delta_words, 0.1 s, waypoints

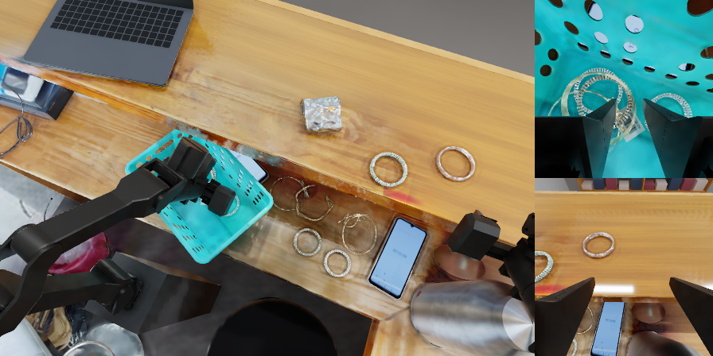R 376 493 102, 28 64 72, 93 0 -36, 86. L -144 741 257, 27 89 36, 86 -6 -50, 31. Camera 779, 0 94 35, 100 0 0

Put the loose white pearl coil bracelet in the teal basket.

R up 1 tipaway 0 L near 1 tipaway 0 open 1
